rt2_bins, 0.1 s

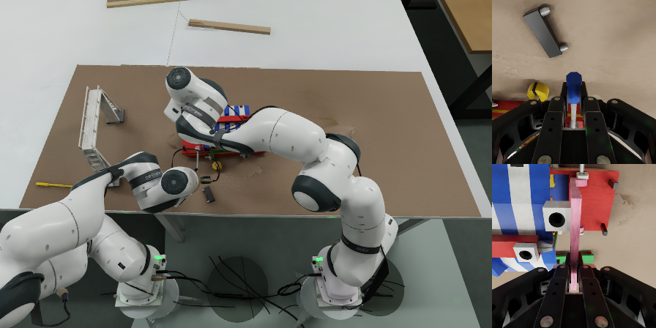R 499 173 194, 33 2 -94, -9 100 -1, 9. L 273 169 83, 41 -2 -91, -7 100 -6, 16. Camera -189 -7 1126, 46 -1 -89, 0 -100 2

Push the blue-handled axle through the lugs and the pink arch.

0 128 128 128 128 128 128 254 129 128 127 129 126 128 255
